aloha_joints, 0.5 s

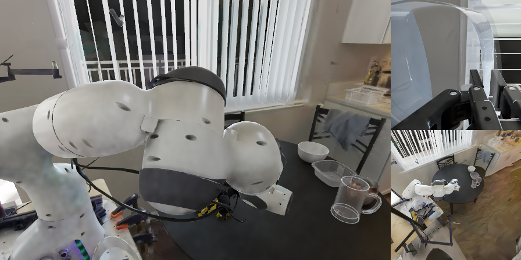R joints -65 72 47 -106 18 108 -44, 478 73 160, -20 97 -11, 0 11 99, 15. Camera 38 -508 652, 52 76 -40, 83 -56 0
[-1.138, 1.254, 0.813, -1.858, 0.322, 1.879, -0.762, 0.17]

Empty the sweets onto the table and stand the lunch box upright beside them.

[-1.095, 1.150, 0.900, -1.988, 0.331, 2.095, -0.702, 0.00]
